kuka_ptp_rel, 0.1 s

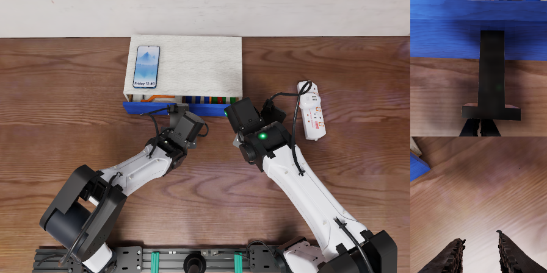R joints 26 86 67 -56 20 53, 308 -171 152, 36 -22 -91, -51 -86 0, 27. L joints -37 108 58 -9 -21 -30, 385 48 39, 62 1 -79, -1 -100 -3, 0. Camera 75 -21 866, 32 -1 -95, -1 -100 1

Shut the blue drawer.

R: GRIP(27.0)
L: PTP_REL {A1 0.24, A2 0.56, A3 0.97, A4 -0.64, A5 0.23, A6 0.18}
